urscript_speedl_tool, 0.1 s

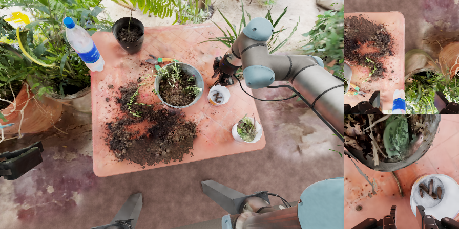R 262 672 348, -6 100 -3, 35 0 -94, 36. L -290 360 15, -8 89 44, -99 -2 -14, 87. Camera 773, 8 96 25, 100 -8 0

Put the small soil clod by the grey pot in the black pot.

speedl(in_tool([-0.045, -0.214, 0.114, -0.03, -0.08, -0.18]), a=5) # right
rq_move(150) # right
speedl(in_tool([0.000, 0.000, 0.000, 0.00, 0.00, 0.00]), a=5) # left
rq_move(2) # left
